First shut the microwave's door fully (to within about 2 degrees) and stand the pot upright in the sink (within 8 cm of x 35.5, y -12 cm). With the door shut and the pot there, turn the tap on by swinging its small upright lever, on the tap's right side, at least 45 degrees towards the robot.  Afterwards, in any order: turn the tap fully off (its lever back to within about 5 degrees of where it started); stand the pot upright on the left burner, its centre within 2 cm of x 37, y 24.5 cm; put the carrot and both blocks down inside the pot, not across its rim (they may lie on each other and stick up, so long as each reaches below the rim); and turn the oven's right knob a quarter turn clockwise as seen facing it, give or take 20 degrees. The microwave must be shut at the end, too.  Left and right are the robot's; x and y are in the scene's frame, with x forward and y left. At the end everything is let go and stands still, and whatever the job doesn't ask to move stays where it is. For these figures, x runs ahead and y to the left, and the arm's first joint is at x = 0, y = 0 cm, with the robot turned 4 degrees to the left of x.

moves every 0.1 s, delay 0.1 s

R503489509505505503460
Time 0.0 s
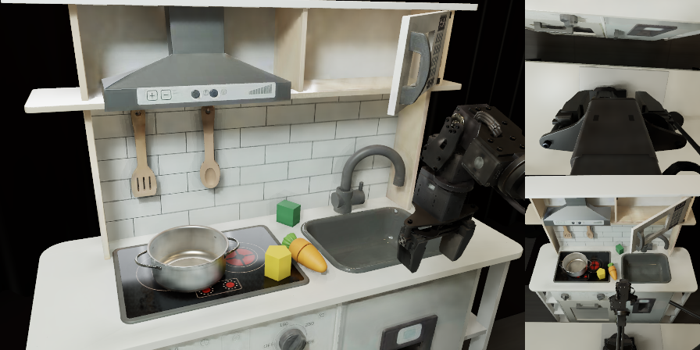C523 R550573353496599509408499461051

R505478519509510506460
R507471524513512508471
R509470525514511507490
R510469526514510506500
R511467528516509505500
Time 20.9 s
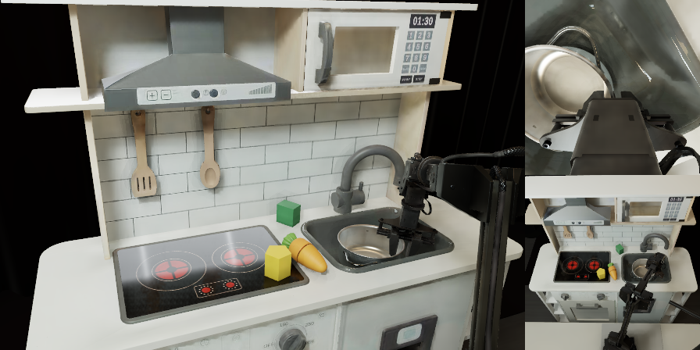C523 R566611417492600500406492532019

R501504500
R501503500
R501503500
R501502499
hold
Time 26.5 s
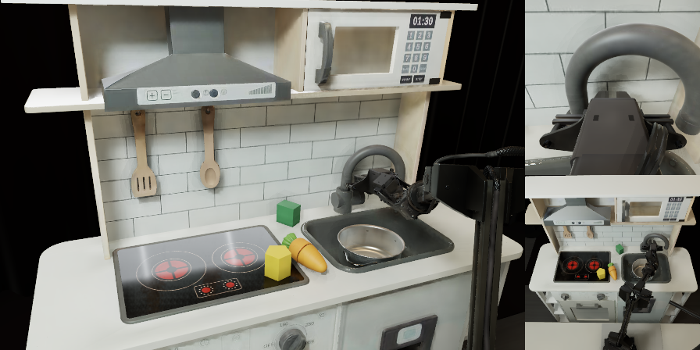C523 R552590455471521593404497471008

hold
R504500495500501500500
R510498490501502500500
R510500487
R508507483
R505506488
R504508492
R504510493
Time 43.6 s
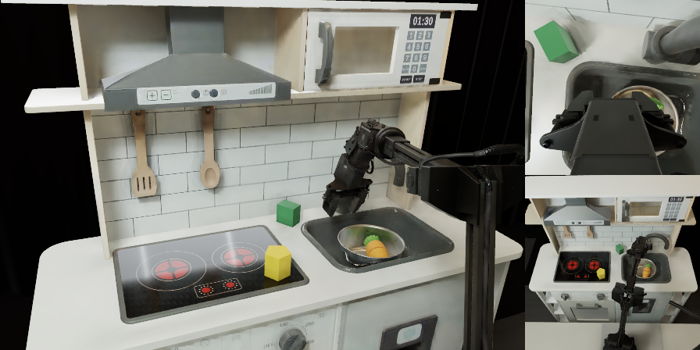C523 R536594429479595521415492449043

R465493508508483505500
R469494506507486504500
R475495504505489503500
R483496503503493503500
R486497503503494503500
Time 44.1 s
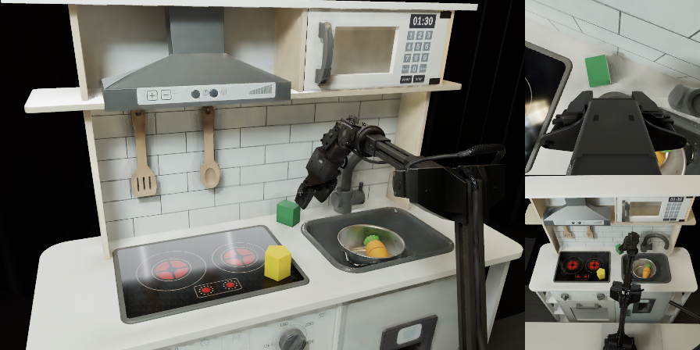C523 R525592432469592525427494431043

R486496503503494502500
R485496502503494502500
R485496501503494502500
R487496501503495502500
R488496502503495503500
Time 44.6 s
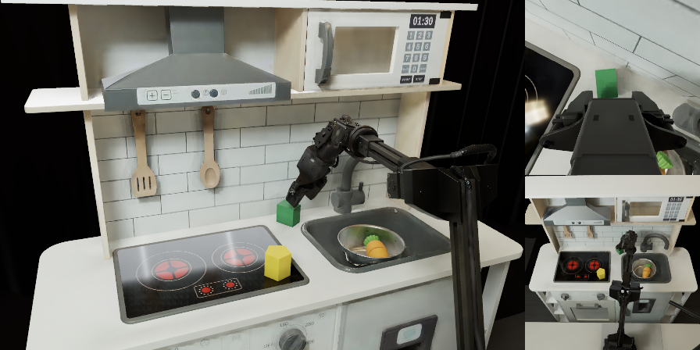C523 R521591433466590526433496426043

R488496502503495503500
R489496502502496502500
R491496500501497501500
R493498499
R495498498
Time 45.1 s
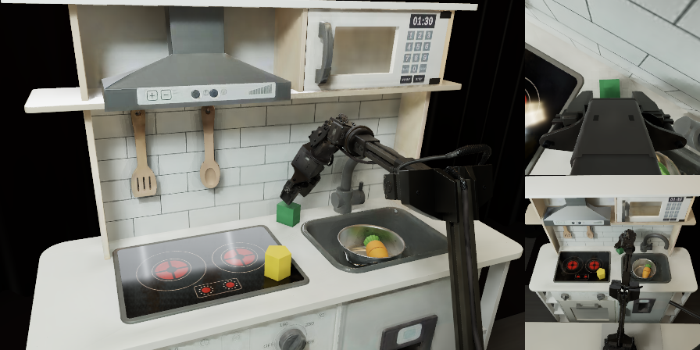C523 R518591434463589527436497423043

R495497498
R495498499
R495498499
R496498499
R498499499
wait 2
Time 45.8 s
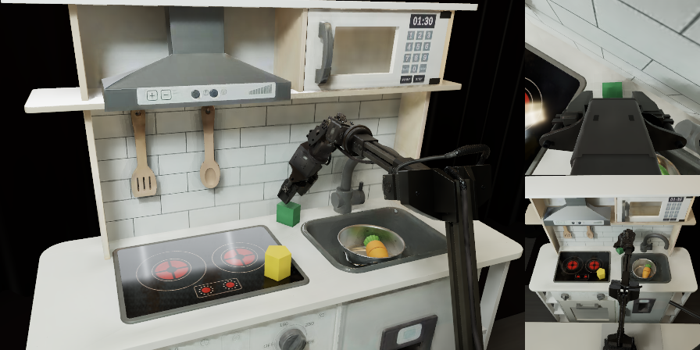C523 R517590434462589527437497422043

hold
R497514501
R494529502499499500500
R495526501
R499518500
R500509501
R500506500500500500460
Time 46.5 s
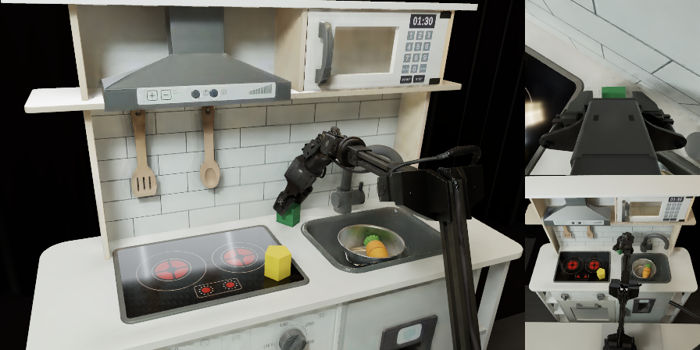C523 R515597435462588527438497421043

R500505500499500499460
R500503500499501500471
R500504499499501500474
R501504499499500499474
R500502499500500499474
R506490498501501500490
R511477497503502501490
R513467496505501502490
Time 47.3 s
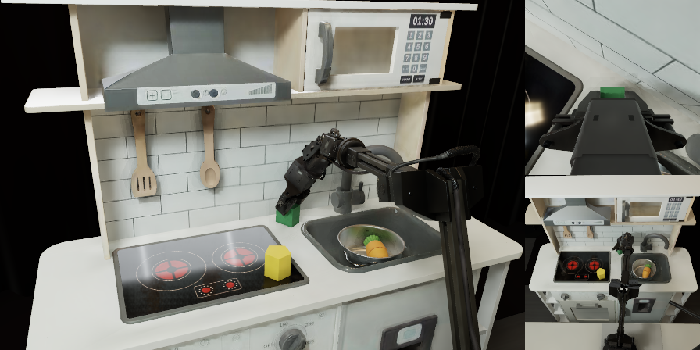C523 R515597435462588527439497421026

R511460496507501502490
R508471498505501502490
R506487499
R504495500
R503495500
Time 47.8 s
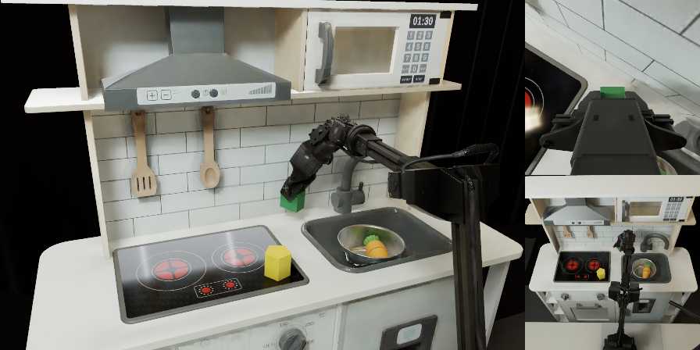C523 R517589434460586531438500421026

R503495499
R503495500
R503496500
R502497500
hold
hold
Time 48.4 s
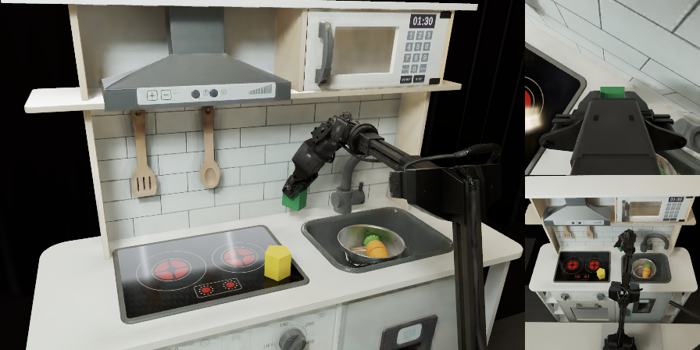C523 R518588434460586531438500422026

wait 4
R514504494499507500490
R527507487498514499490
R524504490499512499490
R524502491500512500490
R528504487500515500490
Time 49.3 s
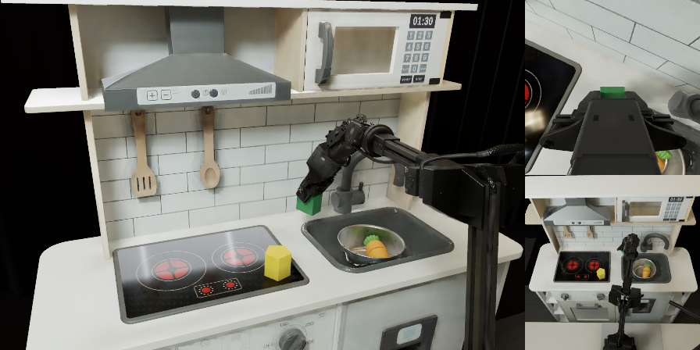C523 R525589429464587534427497431026

R527503488499512499490
R527501488500513500490
R530504486500516500490
R526503489500512500490
R527502489500512500490
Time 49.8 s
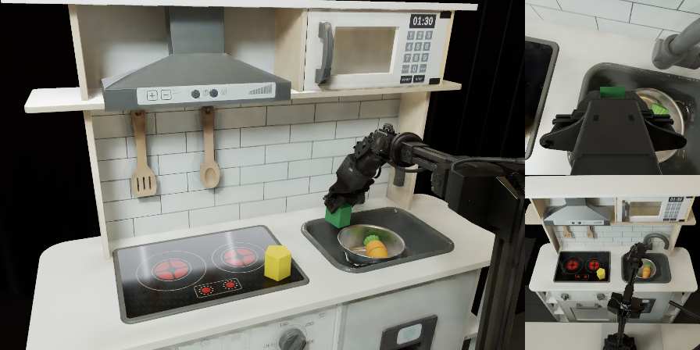C523 R539590422472588539414495450026

R530506486500516501490
R525505488500513500490
R516515493500507500490
R509527496500504500490
R507528496498503500490
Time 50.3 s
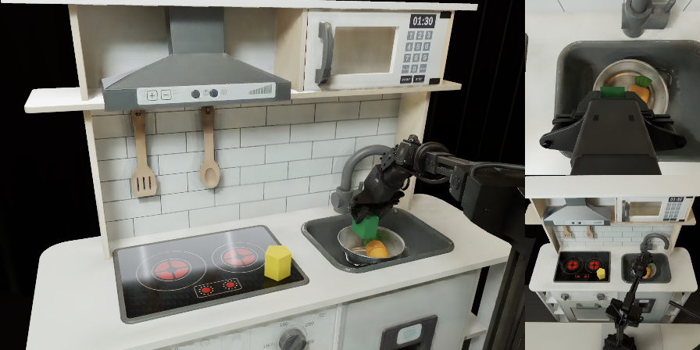C523 R549596417479588543407495465026

R503523499
R501522500
R501521499
R500519499
R501515500
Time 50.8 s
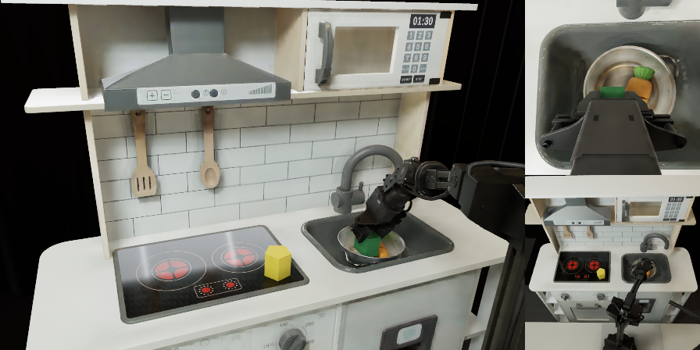C523 R549603417479587544406494466026

R501513500
R500513500
R500511500
R500511499
R500512499
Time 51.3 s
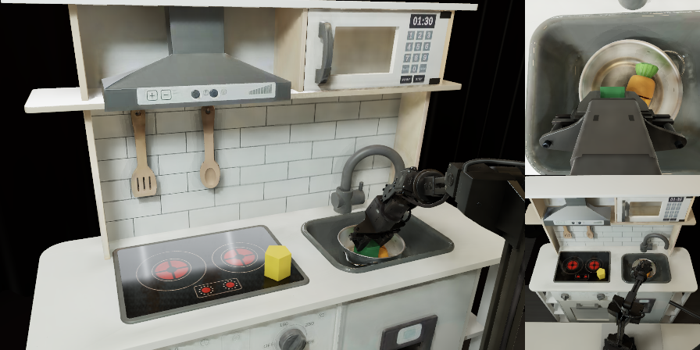C523 R550607417479587543406494466026

R500509500500501499514
R500506500500501499509
R500505500500500500507
R500505499
R500505499
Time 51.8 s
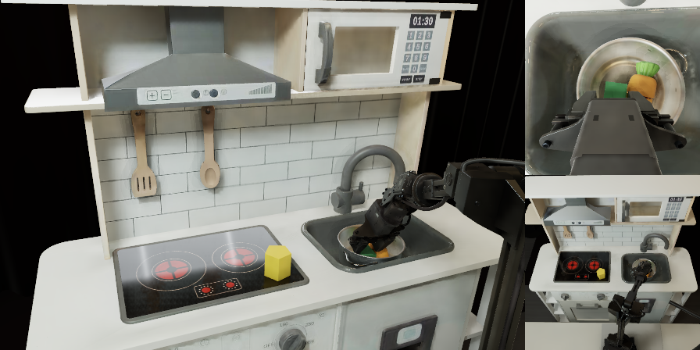C523 R550608417479587544406494466035

R500505499
R500504499
R500503499
hold
hold
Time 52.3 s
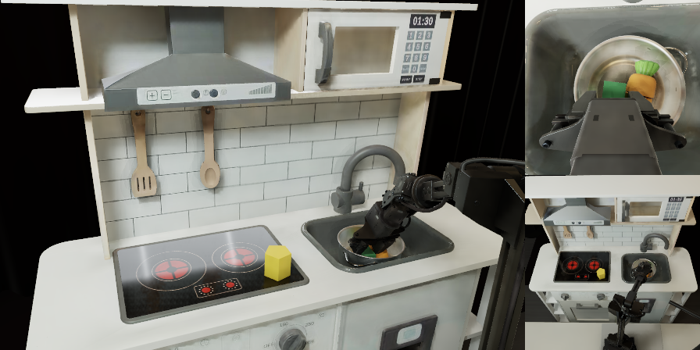C523 R550609417479587544406494466035

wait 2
R500478501
R500456501501501500500
R486452493497500500500
R472453486495498501500
R466467482492497500516
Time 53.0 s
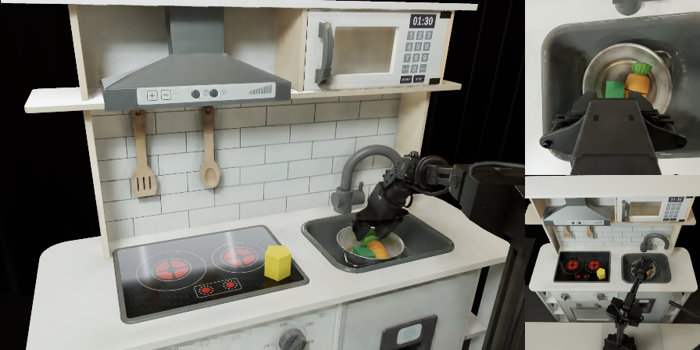C523 R546597414478591536405490470035

R467476481492497499516
R470481482492498498509
R469487481492498497500
R467494480492498496500
R470497481493498496500
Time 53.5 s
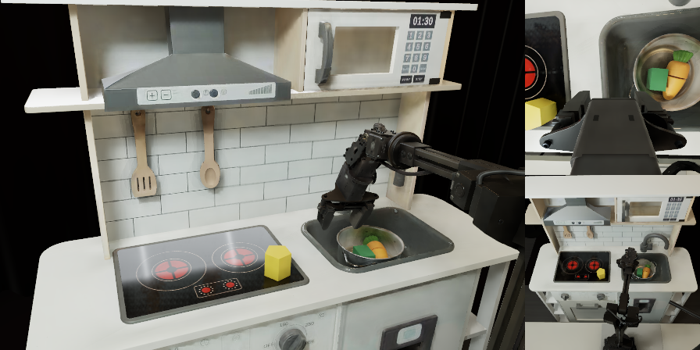C523 R531590404481596521405487470050

R471497481494498495500
R470497480494498494500
R470497481495498494500
R480497487497498496500
R484498490498498496500
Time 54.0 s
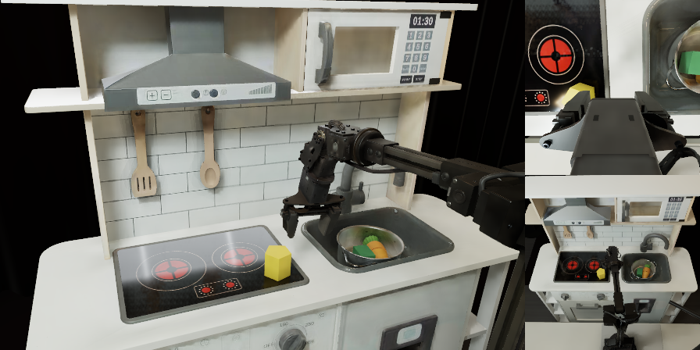C523 R518589396487598512405491469050

R485497490499500495500
R485498489499499496500
R488498491499499497500
R491498493499500497500
R492498495499500497500
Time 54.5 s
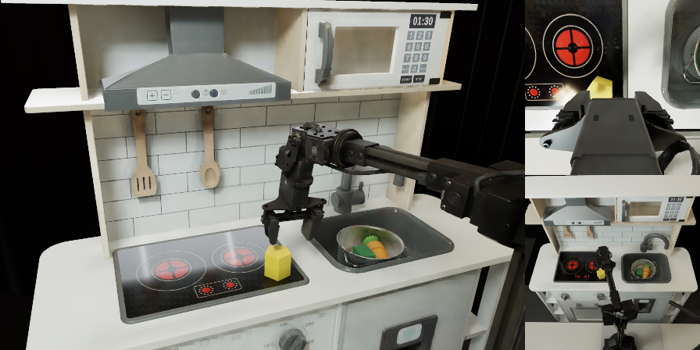C523 R512589392492599510405495470050

R493498495
R494497495500500498500
R494497495499500497500
R494498496
R496498497
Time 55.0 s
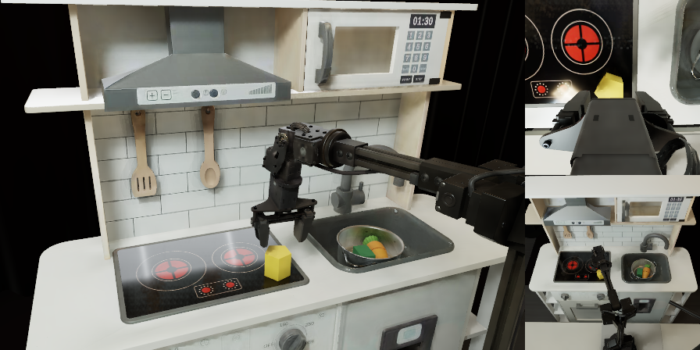C523 R509589390494599508405497469050

R499498498
R500497499
R500497500
R500497500
R501498499
hold
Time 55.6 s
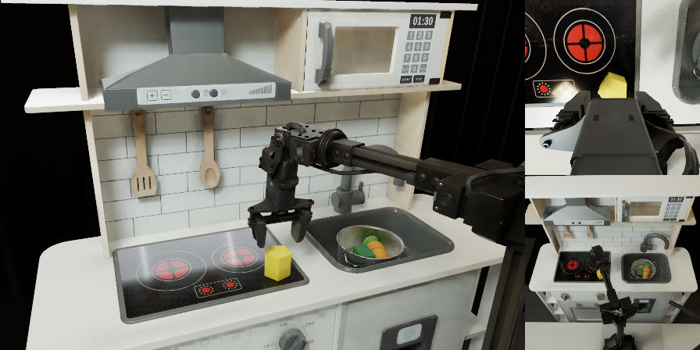C523 R509588390495600508405497469050

hold
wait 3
R502514502
R503529504500499499500
R503525504
R502515502
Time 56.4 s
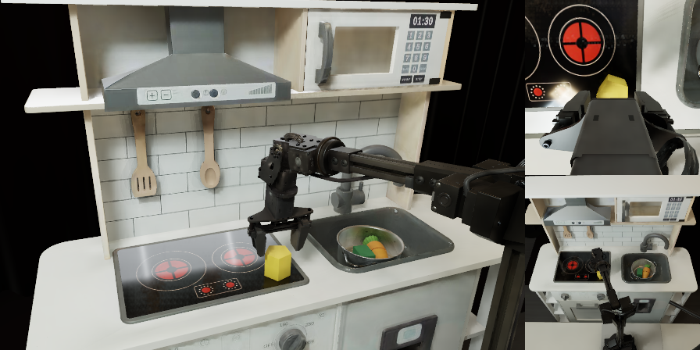C523 R509594390496600508405499469050

R500509502
R500507502501499501460
R500504502501499501460
R501503502500500500462
R501503501500499500462
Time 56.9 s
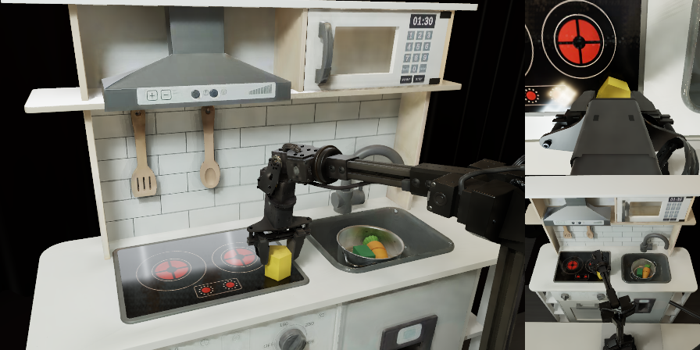C523 R509596390496600508405498469038

R500502501501499501462
R501489501
R502474500502501501490
R499467496501500501490
R495464494500499502490
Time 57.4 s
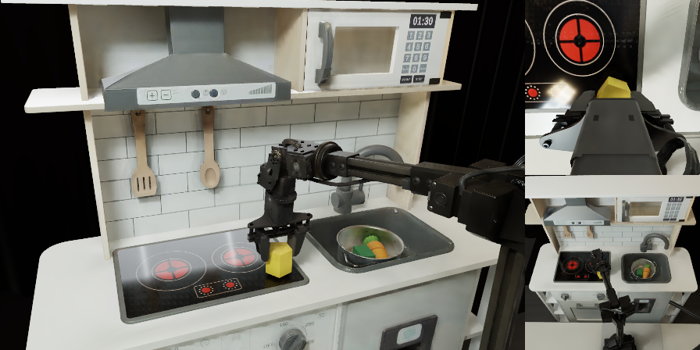C523 R509591390497600508405499468038

R496475495
R498490498
R499496498
R500496498
R500496498
R499497498
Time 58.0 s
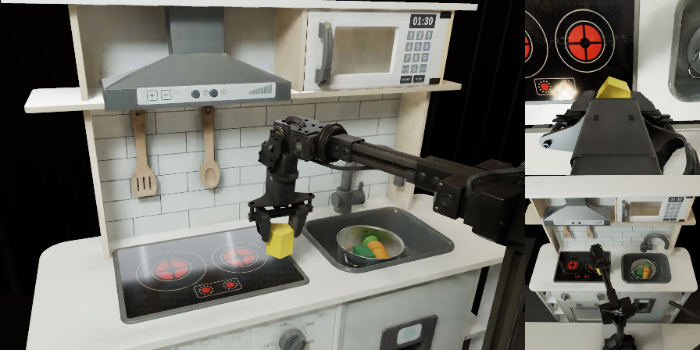C523 R509586389496600508405499468038

R499497499
R499498499
hold
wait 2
R510503511499496500490
R520506521499492500490
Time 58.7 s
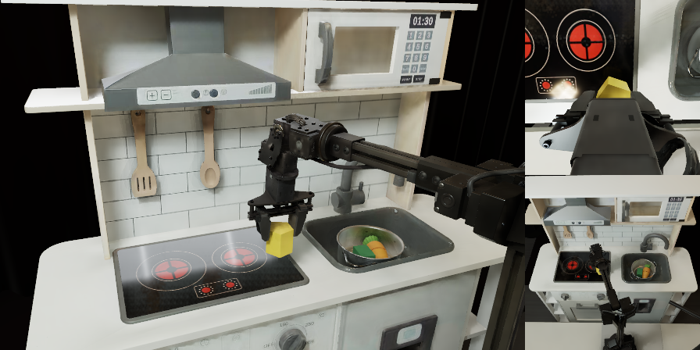C523 R509585389495600508407498463038

R525508527499493499490
R528507529500492500490
R528507528500490500490
R529507529500490500490
R528507529500489501490
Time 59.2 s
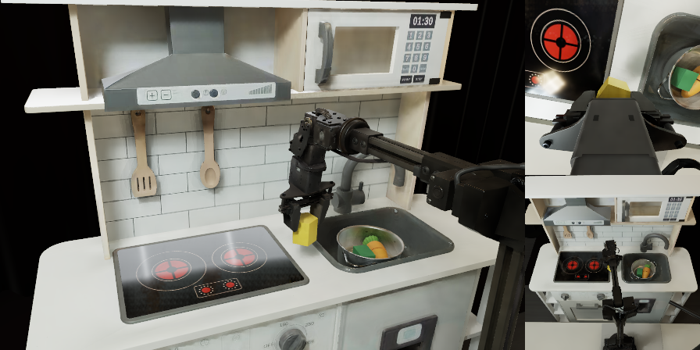C523 R522586401494600506417499444038

R529508529500489501490
R526507526501491500490
R527508525501489500490
R529507526500487501490
R525507522500491500490
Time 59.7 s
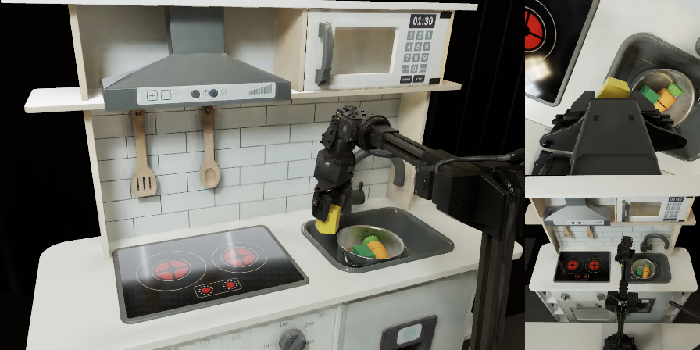C523 R534587413491599507434500425038

R525508522500491500490
R526507524501486501490
R522507519500491501490
R522516517499493500490
R520522517500489500490
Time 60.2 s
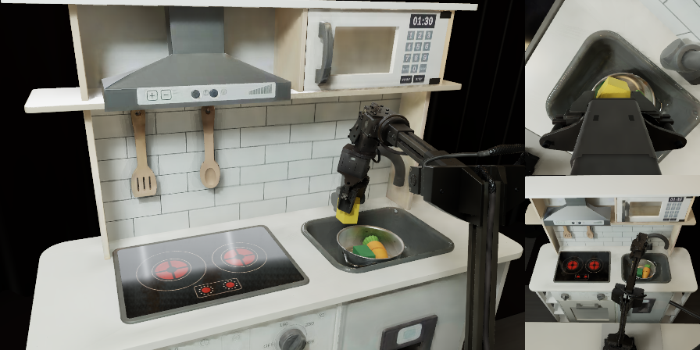C523 R544589423489599508451502413038

R517521514499493500490
R511521508498499500490
R505521504498500500490
R502521502498500500490
R502519500498500500490
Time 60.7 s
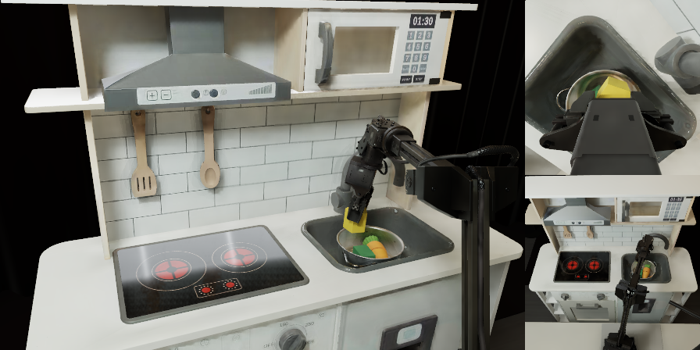C523 R548597427489599504457499410038

R502516500498500500490
R503514501
R503513501498501500490
R503513501
R503513501
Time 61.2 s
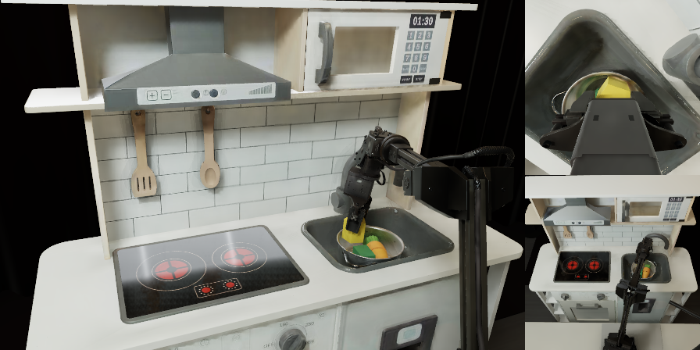C523 R548602426489599502457497410038

R503513501
R503510501500500500514
R503507501499500500513
R503505501500501500512
R503505501
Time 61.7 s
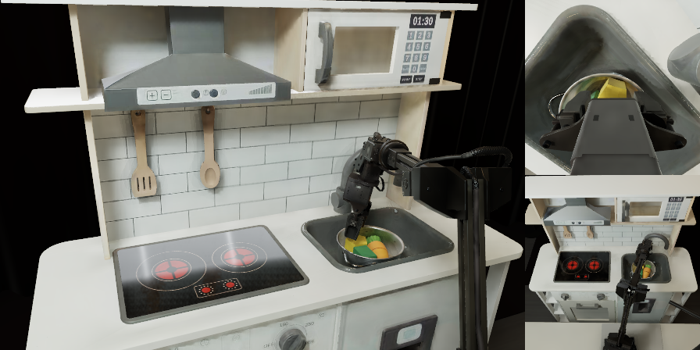C523 R548604426489599501457496410050

R503504501
R503504501
R503504500
R501503500
hold
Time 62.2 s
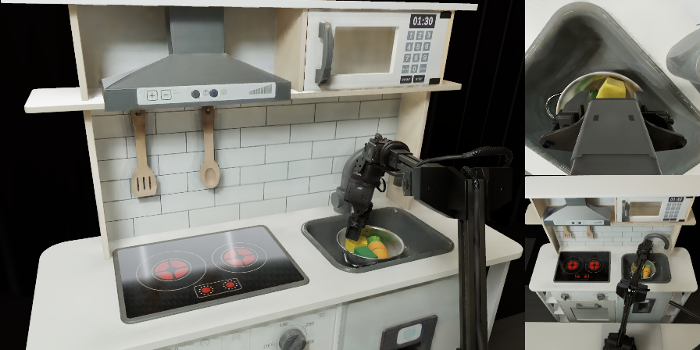C523 R549605427489599502456497410050

hold
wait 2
R502478500501502499500
R504456500501505499500
R508466498501512498500
R512484497501518498500
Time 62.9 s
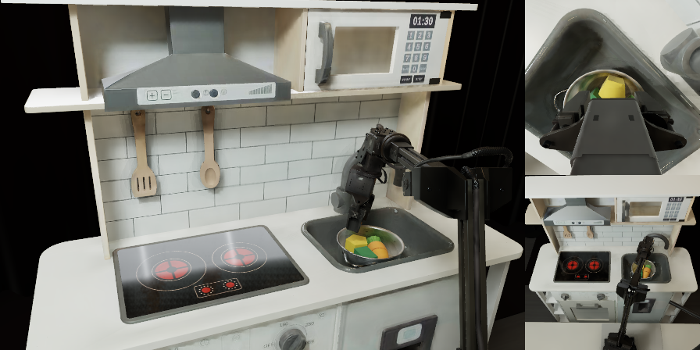C523 R549597427489599502449496414050

R514495495500519498500
R514499494500519498500
R513501495500520498500
R514501495501520498500
R514502495501520498470
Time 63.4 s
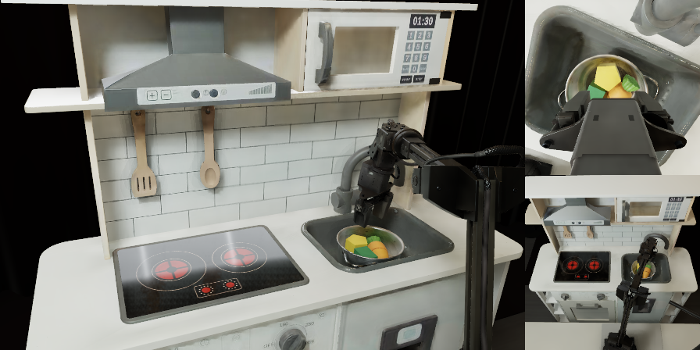C523 R554598424492600504422496437050

R514501494501520499470
R514501494501520499481
R515502495501520498500
R515502495501520498500
R514502495501519499500
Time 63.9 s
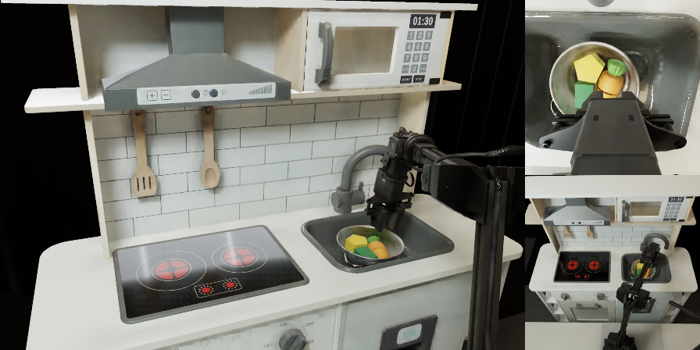C523 R560600422494600506405496470020

R513501495501518499500
R511501496501515499500
R509500496501512499500
R506499498501507498500
R507498498502507499500
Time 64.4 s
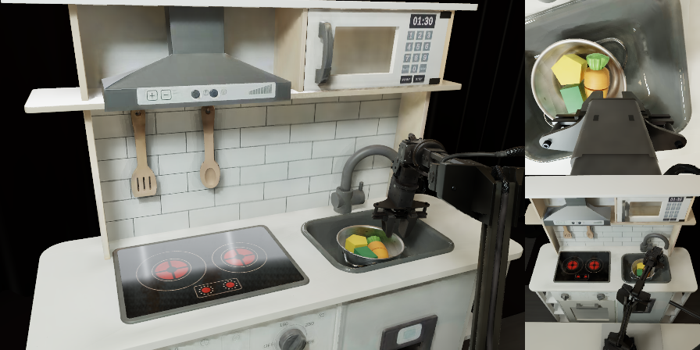C523 R564602420496600508400497493020

R507500498502510499500
R508500497501511499500
R507499497501509499500
R505499498501505499500
R504497499
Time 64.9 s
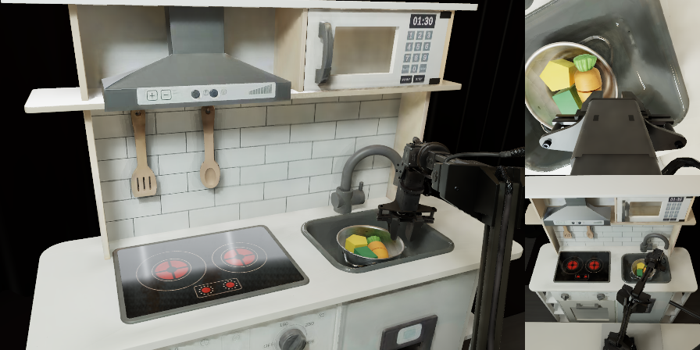C523 R566603419497600510400497508020

R502497500
R502497500
R502497500
R502498500
R501498500
hold
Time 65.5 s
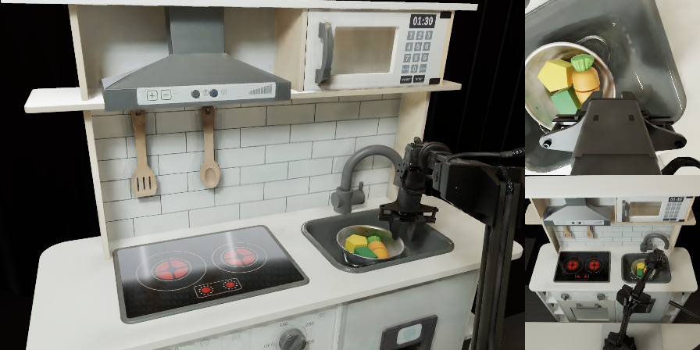C523 R566603419498599510400497508020

hold
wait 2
R500510500495500500500
R500520500491500501500
R500528501488500501500
R500531500487500501500
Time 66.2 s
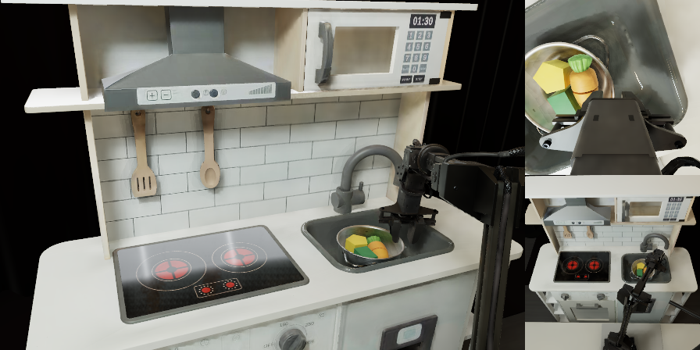C523 R567607419498600503400498509020

R500524499492500501500
R499516498496500500500
R499508499498500500480
R499504500499500500480
R499503500499499500491
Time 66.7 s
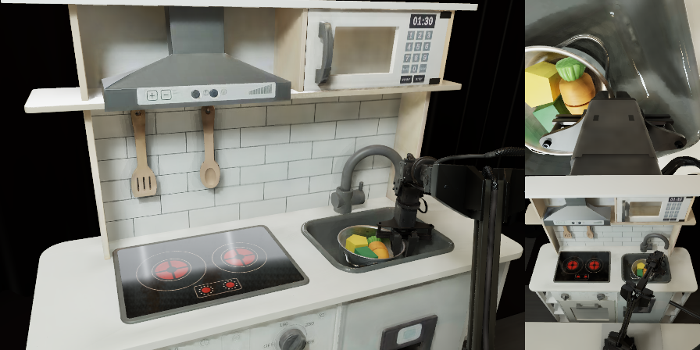C523 R567612420498600497400498509008

R499504500499499500492
R499504499499500500492
R499493500
R500482501501500500492
R500461500
R501443499
R497437503502499500493
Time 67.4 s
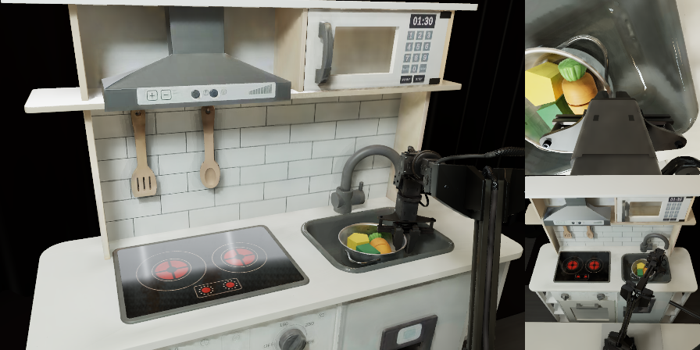C523 R567603419498600493401499510007

R492439503501498500493
R493464501
R497488501
R497497500
R497496499
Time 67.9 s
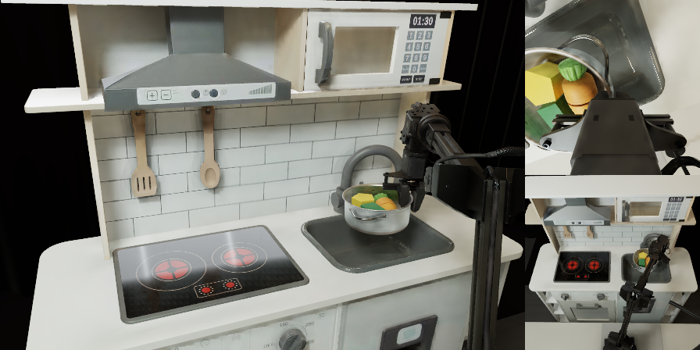C523 R567589420498600494401499510007

R497495499
R497496499
R498496499
R499497500
R499497500
R500498500
